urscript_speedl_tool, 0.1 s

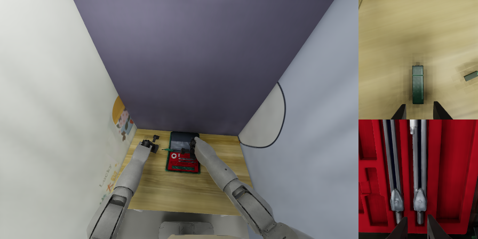R 115 891 409, 0 100 -5, 9 5 99, 16. L -210 896 494, 15 91 39, 93 0 -37, 22. Base. Camera 944, 0 73 69, 100 0 0

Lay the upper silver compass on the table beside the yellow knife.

speedl(in_tool([0.003, 0.002, 0.065, 0.00, -0.01, -0.06]), a=5) # right
rq_move(209) # right
speedl(in_tool([-0.012, -0.008, 0.087, 0.00, 0.02, -0.05]), a=5) # left
rq_move(191) # left
set_base([0.000, 0.000, 0.00])
